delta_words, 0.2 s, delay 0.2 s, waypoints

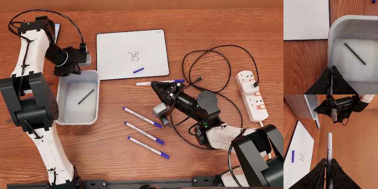R 42 736 310, -82 6 57, -2 -100 8, 8. L -239 822 402, 38 92 -5, 2 -6 -100, 2. Camera 905, 0 93 35, 100 0 0

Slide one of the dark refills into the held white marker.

R right 0 tipaway 0 close 8 L up 3 tipaway 0 open 34
